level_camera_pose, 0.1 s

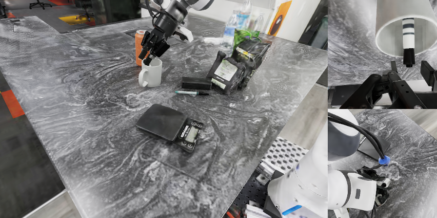R -53 300 636, -51 79 -35, 56 -1 -83, 41. Camera 420, 4 65 76, 100 -6 0
R487575409449579465556499417041

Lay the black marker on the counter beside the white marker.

R486576408448579467554500416036
